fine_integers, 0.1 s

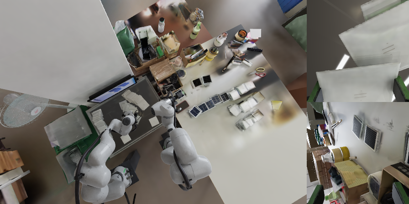R 394 -600 281, 6 -89 -45, -3 45 -89, 91. L 423 -103 27, 3 -8 -100, 60 -79 9, 89. Camera 319 -275 1364, 13 -7 -99, -49 -87 0
39365,-60044,28143,-827,26440,-16238,9080,42337,-10275,2681,28935,9698,69,8907

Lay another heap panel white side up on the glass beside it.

39361,-60040,28142,-826,26440,-16234,9077,37952,-7408,3389,30005,6457,-547,6952
